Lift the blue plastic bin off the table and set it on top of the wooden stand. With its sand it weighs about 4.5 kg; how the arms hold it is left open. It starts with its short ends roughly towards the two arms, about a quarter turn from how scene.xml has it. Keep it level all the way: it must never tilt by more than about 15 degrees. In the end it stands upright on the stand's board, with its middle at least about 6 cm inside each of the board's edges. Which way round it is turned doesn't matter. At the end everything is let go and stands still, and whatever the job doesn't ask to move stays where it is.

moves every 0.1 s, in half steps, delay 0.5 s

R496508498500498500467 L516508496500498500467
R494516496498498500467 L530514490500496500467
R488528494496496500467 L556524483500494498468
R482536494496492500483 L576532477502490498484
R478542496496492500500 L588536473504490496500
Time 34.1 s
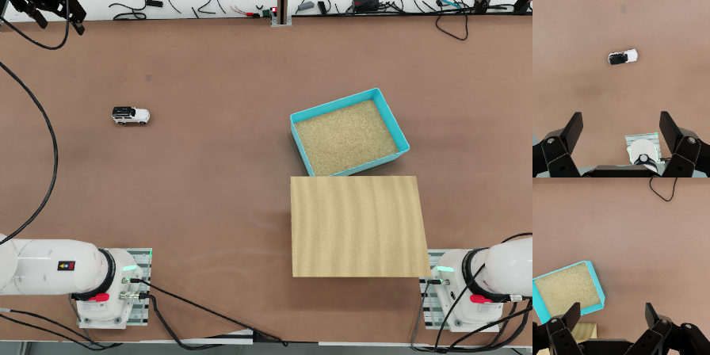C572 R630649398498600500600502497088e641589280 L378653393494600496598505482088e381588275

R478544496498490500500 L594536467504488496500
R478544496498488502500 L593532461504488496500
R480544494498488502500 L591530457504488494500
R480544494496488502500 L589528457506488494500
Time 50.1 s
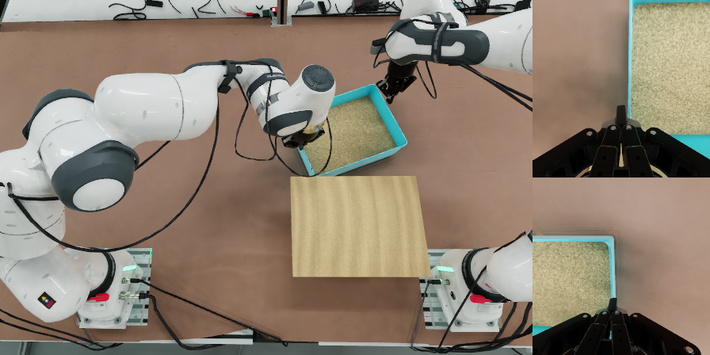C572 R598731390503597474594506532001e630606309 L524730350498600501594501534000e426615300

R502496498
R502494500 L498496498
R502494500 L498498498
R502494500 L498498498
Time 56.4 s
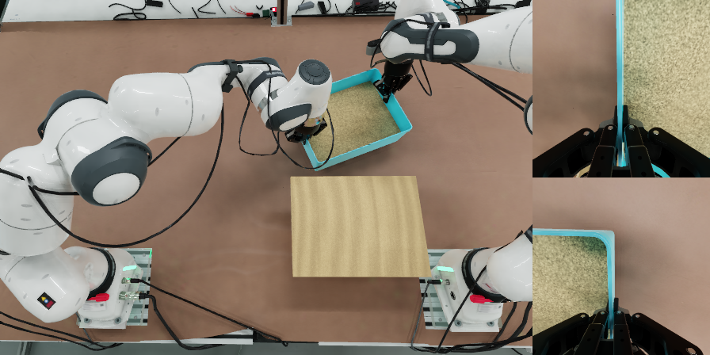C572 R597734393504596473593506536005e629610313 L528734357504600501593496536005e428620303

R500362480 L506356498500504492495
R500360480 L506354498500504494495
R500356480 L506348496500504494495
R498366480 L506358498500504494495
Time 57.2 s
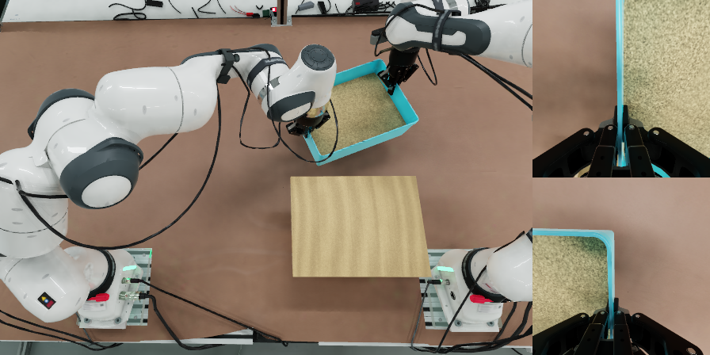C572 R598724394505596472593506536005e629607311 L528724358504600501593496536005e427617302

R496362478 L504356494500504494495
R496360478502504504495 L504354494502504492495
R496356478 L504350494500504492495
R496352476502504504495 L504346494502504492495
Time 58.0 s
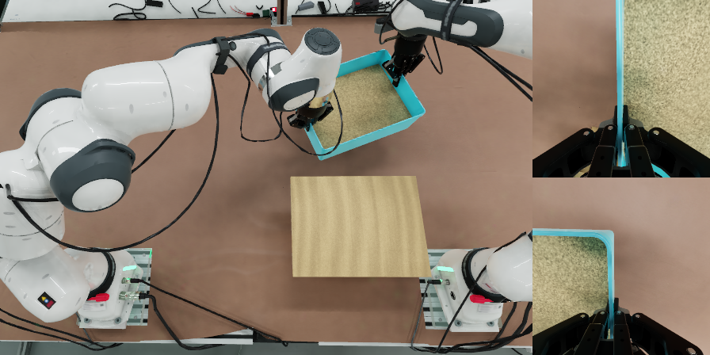C572 R598714394505596472593505536005e630605308 L528713358503600501593497536005e425615300

R497354458502504504495 L502348476500504492495
R495366462504504504495 L502360478500504492495
R495366454504504504495 L500360470502504492495
R493366446504504504495 L501362462502504492495
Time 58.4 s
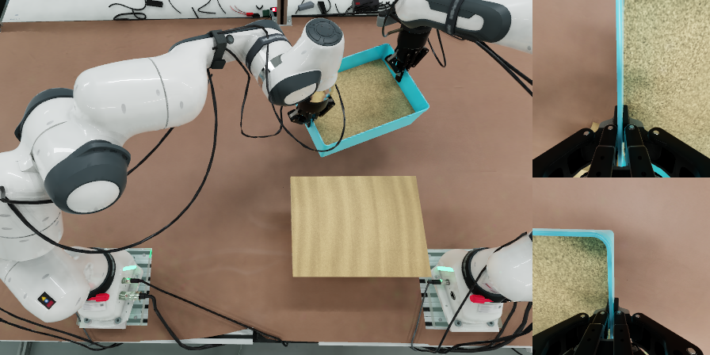C572 R598708395506596472593505536005e630604307 L528708359503600501593497536005e425613299

R495368428504506504495 L501362450502506492495
R495378432504506504495 L499372454502504492495
R495380418504508504495 L497374446502506492495
R495386400506512504495 L495380436502508492495
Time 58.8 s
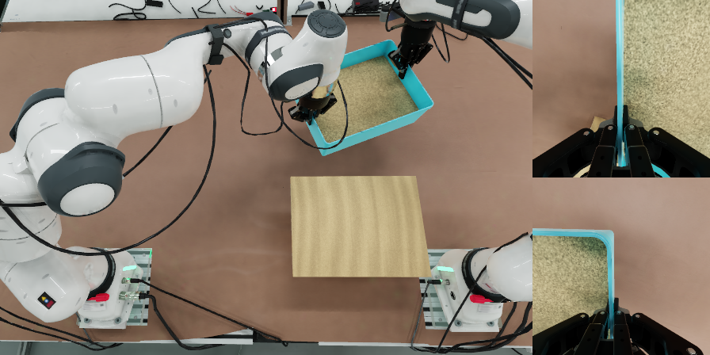C572 R598702393506596472593505536005e631602304 L529701357503600500593497536005e424612298

R495394410506512504495 L495388444502508492495
R494396396506514502495 L491390436502510492495
R494400384508516504495 L489396432502512492495
R492406374508518504495 L485400426504512492495
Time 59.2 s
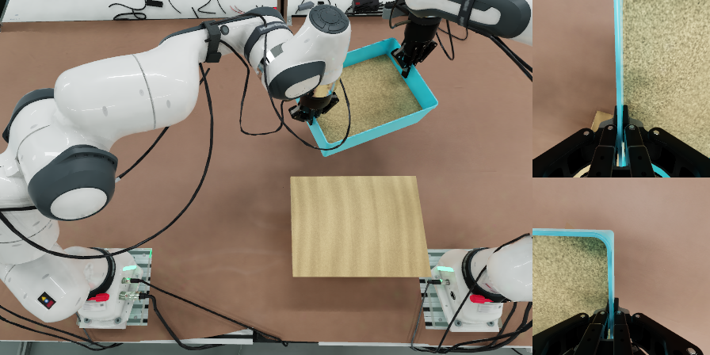C572 R598697390506596471593506537005e631600301 L529696354503600500594497535005e423610296

R492410392508516504495 L489404440504512492495
R494412386510516502495 L489408436504512492495
R494414382510518502495 L489410434504514490495
R494418374510520502495 L489412432504516490495
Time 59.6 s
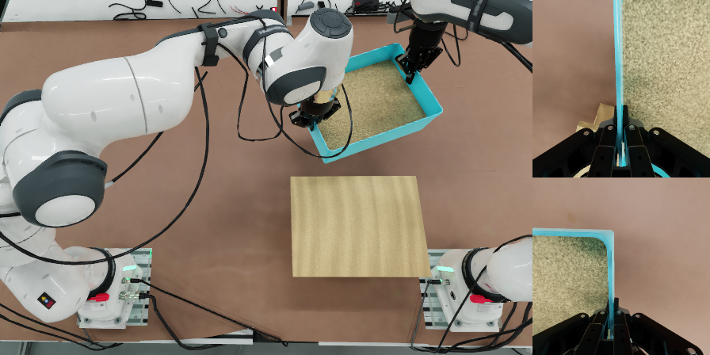C572 R599694382505595470594506535005e632596295 L529693347503600499594497533005e421607293

R494418364510520504495 L487412424504516490495
R492420360510520504495 L487412420506516490495
R492420360512520504495 L487412420506516490495
R492420360512520504495 L489412420506516490495
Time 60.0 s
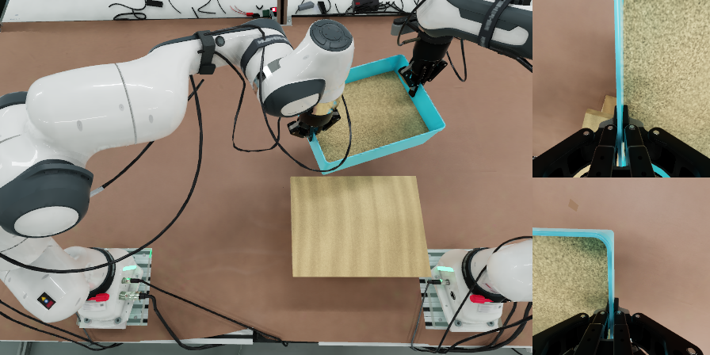C572 R599693371504595469595506531005e634591285 L527692339503600498595498530005e418603289

R492422360512520504495 L489412422506518490495
R492426364512520504495 L489414426506518490495
R490428366512520504495 L489414428506518490495
R490430366512518504495 L489416428506516490495
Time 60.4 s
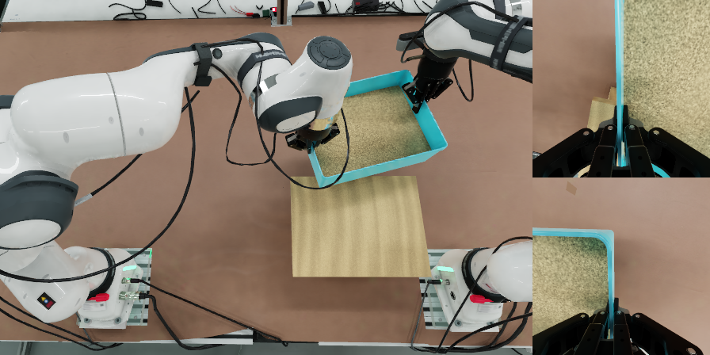C572 R600693357503595468597506525005e636588274 L526692330503600498597498525006e416600285

R490432370512518504495 L489416430506516490495
R490434370512518504495 L489416430506516490495
R490434370512518504495 L491416430504516490495
R490434370512518504495 L491416430504516490495
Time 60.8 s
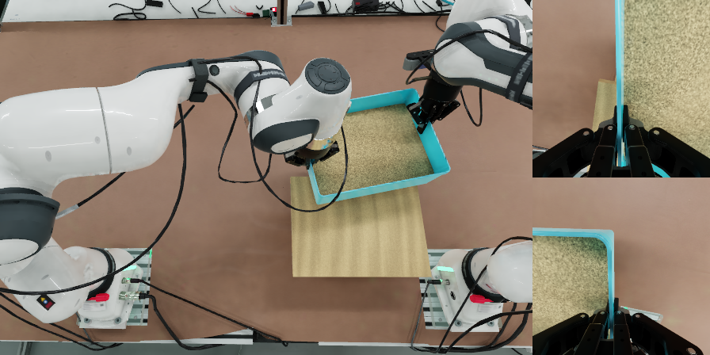C572 R600692342501595468598505519005e639586259 L525692319503600497598498519006e413597280

R492434370512518504495 L493416430504516490495
R490436372512518506495 L493416430504516490495
R490438374512518506495 L493418430504516490495
R490442380514516506495 L493422432504514490495
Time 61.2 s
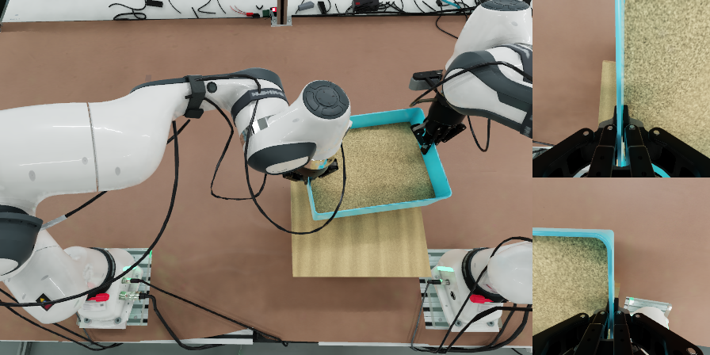C572 R600692327500595468599505513005e642587245 L523692309503600497599498513006e411594276

R488448388514514506495 L495424432504512490495
R487454402514510506495 L495430438504508490495
R487460414514508506495 L495436440504506490495
R487464432512506506495 L497442452504502490495
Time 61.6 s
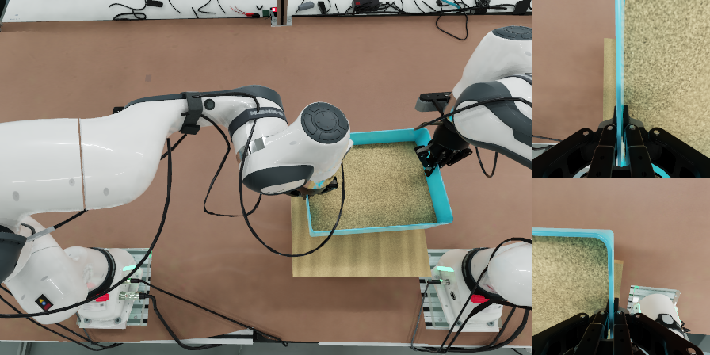C572 R600692314499595468600504507005e645590232 L522692300503600497600498507006e409593272

R489470448512504506495 L499444462504500490495
R489472464512504506495 L498446476504500490495
R488474474512504506495 L498446486504500492495
R488474484512504508495 L498446494504500492495
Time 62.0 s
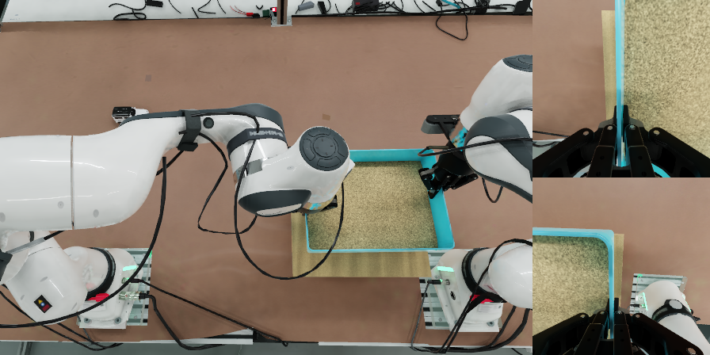C572 R600693298497595469600503502005e650597216 L522693290503600497600497501006e407591268

R488476490512504508495 L498446500504498492495
R490478492512502506495 L500448500504498492495
R492478494510502506495 L502450502504498494495
R492480494510502506495 L500454502504498494495
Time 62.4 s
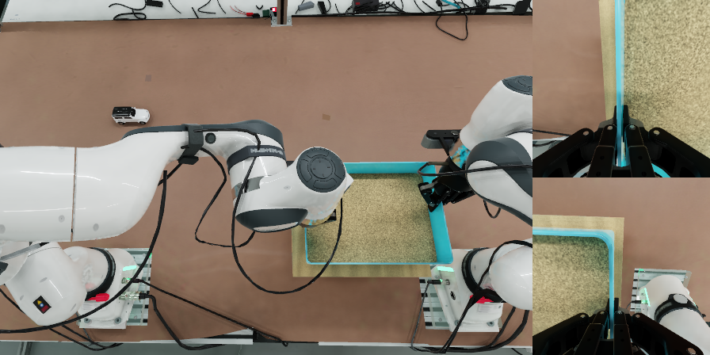C572 R600695292498595469600503501005e653601210 L521696284503600497600497500006e407591267

R494482494510502506495e505538452 L500458502504498494495
R494484494510502506495e503538454 L498468502504498494495
R494488492508502506495 L496474502504498494495
R494486492508502506495 L498472504504498494495
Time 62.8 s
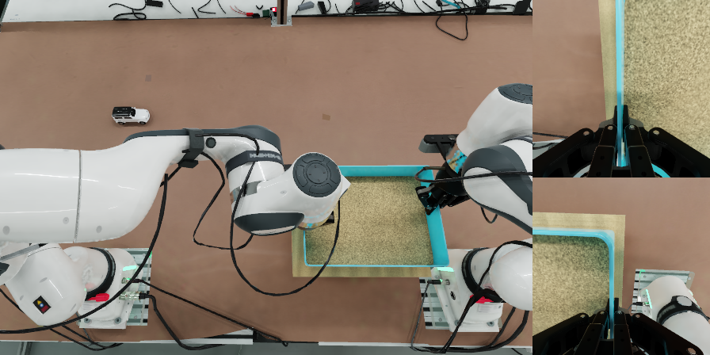C572 R599698291497595470600503501005e654602210 L521698283504600497600496499005e407591267

R494490492508502506495 L496478502504498496495
R494494492508502506495 L494484502504498496495
R494498492508502506495 L492490502504498496495
R494496492508502506495 L492490502504498496495
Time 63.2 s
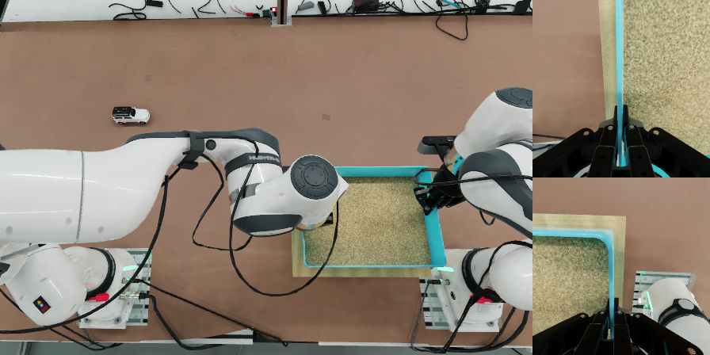C572 R599700291497596471600503501005e654602210 L521700283505600497600495500005e407591267

R494500492508502506495 L490494502504498496495
R494502492508502506495e493534456 L488500502
R494504492508502506495e493534454 L488504502
R494504492508502506495 L486504502
R494502492508502506495 L486504502
R494502492508502506495 L486504502
R494504492508502506495 L486504500
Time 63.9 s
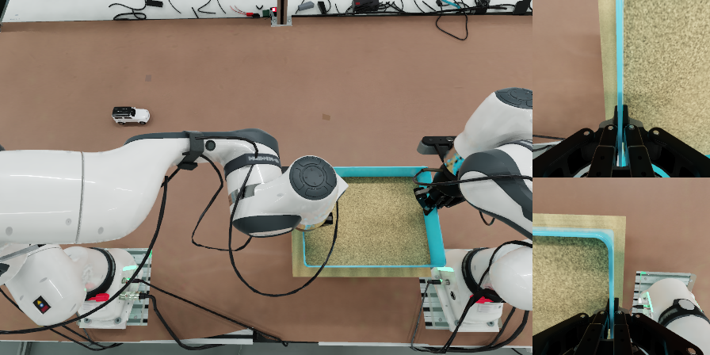C572 R599700291497596471600503501005e654602209 L521700283505600497600495500005e407591267

R494504492508502506495 L486504500
R494504492508502506495 L486504500
R494504492508502506495 L486504500
R494504492508502506495 L486504500
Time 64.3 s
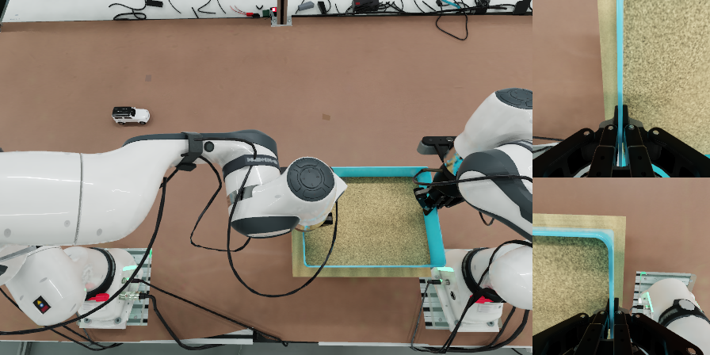C572 R599700291497596471600503501005e652602209 L521700283506600498600494500005e406591267

R494502492508502506540 L486502500502500498540
R494502492508502506540 L486502500502500498540
R494500492508502506540 L486500500502500498540
R498500492506504506534 L484498500502500500533
R506498496506504504521 L486492502502500500520
R508498496504504504508 L486488502502500500507
R510486496504504504500 L486474502
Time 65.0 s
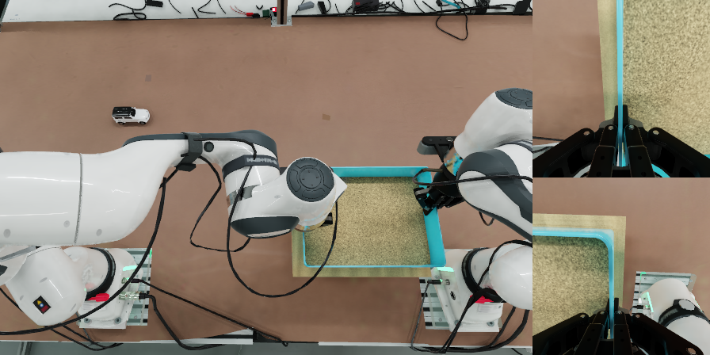C572 R599700291497596471600504501011e652603208 L521701283507600498600493500011e406591266

R510474498502504504500e493528464 L486460502
R512448500502504504500e491530462 L486434502
R512426502 L484414500
R514408504 L482396498
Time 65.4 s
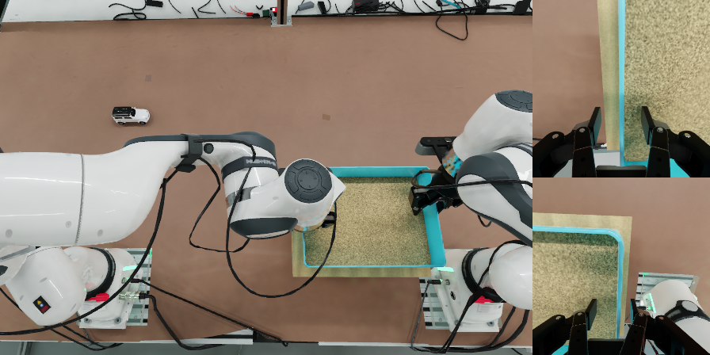C572 R597700291496596473600505502050e652604207 L521702283507600498600493500050e406591266

R516400506 L484388496
R522404508 L484392496
R526412508 L484400496
R526440504 L486432494
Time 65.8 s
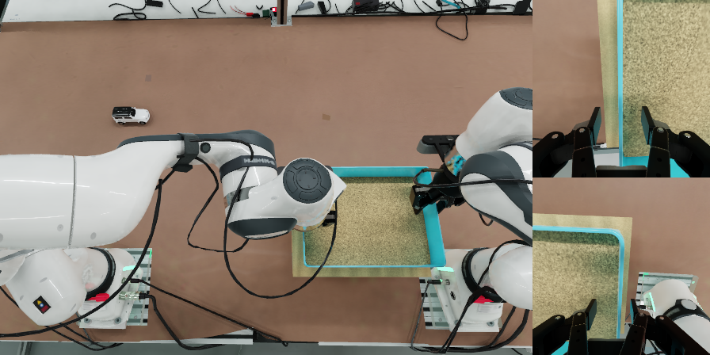C572 R597697291495596473600505502050e652604206 L521698283508600499600492500051e404590265

R526466500500506496500 L488460494
R526486498500506496500 L488482494494502504500
R526494496500506496500 L488492494494502504500
R526496496500506496500 L490494494494502504500
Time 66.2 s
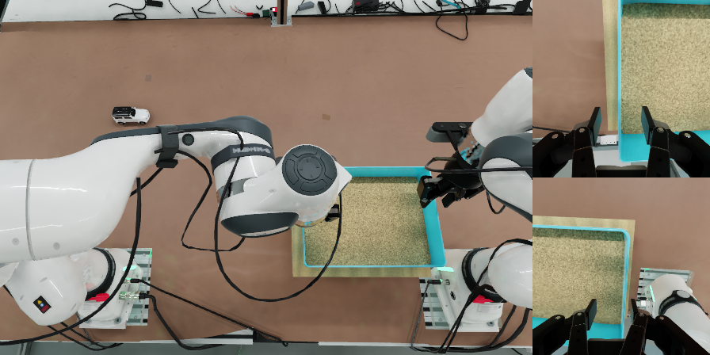C572 R596685292494596473600507502050e651606204 L520685284508600501600492500051e400589261

R526496496500506496500 L494492496
R522496498500506496500 L496492496
R514496498 L498494496
R506498498 L500498496
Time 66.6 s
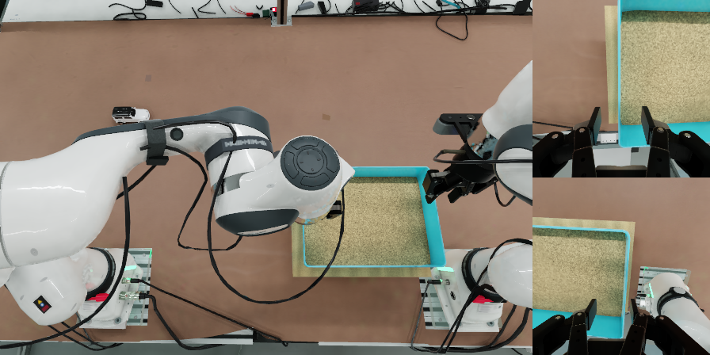C572 R596678293493596474600508502050e650605204 L520678284508600501600492500051e398588260

hold
hold
hold
R500504498
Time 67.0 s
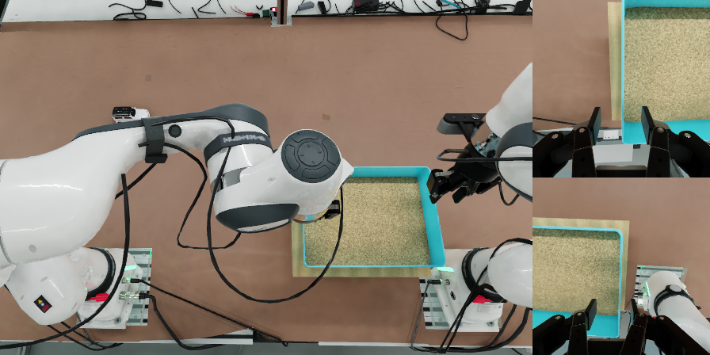C572 R598678293494596473600506501050e650606204 L519677283506600499600494500051e398588260

R500504498
R500504498
R500504500
R500504500
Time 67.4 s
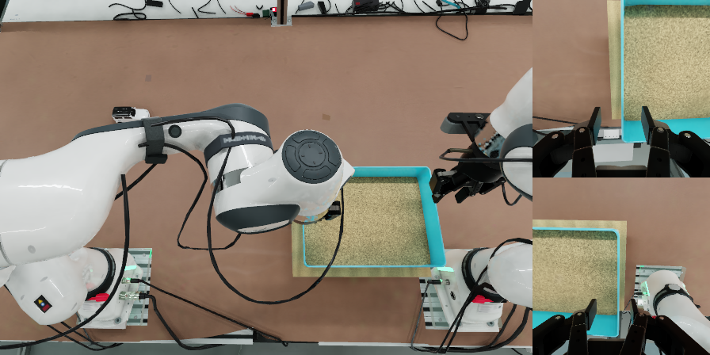C572 R599677293494596474600506499050e650607203 L519677283506600498600494499051e398588260

R498504500
R498504500
hold
hold
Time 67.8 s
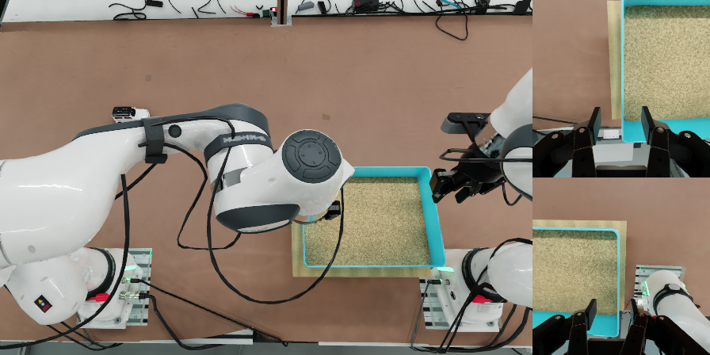C572 R599677293494596474600506499050e650607203 L519677283506600499600494500051e398588260

hold
hold
hold
hold
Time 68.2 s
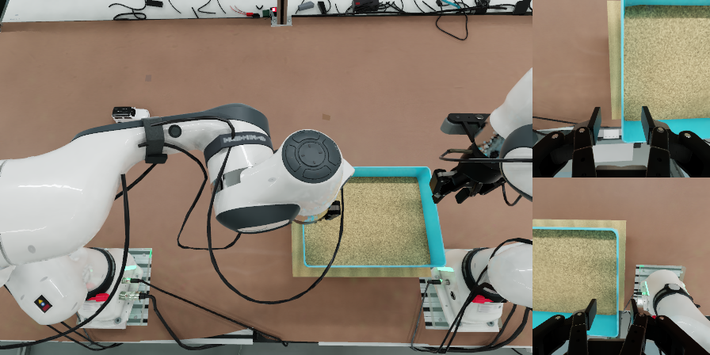C572 R599677293494596474600506499050e650607203 L519677283506600499600494500051e398588260

hold
hold
hold
hold
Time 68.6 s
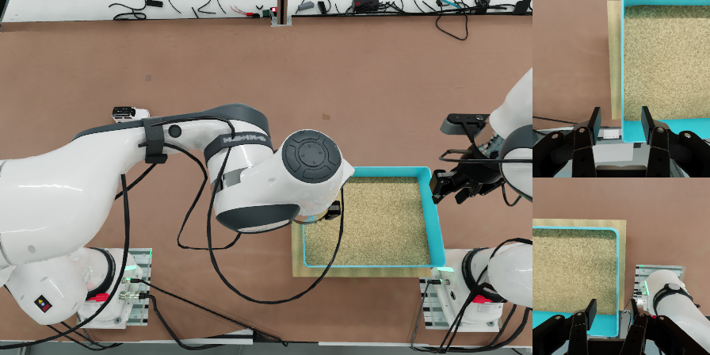C572 R599677292494596474600506500050e650607203 L519677283506600499600494500051e398588260

done
